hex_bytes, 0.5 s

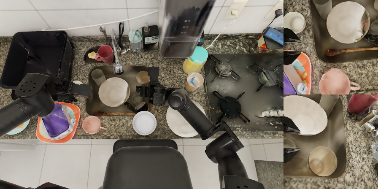R -31 899 350, -44 77 46, 90 41 17, 29. L -345 783 258, 0 100 3, -15 3 -99, 17. Camera 1048, -2 94 33, 100 2 0

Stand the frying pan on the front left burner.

6E7759B4490079C86DB7D68380B7C684C8017B6D41
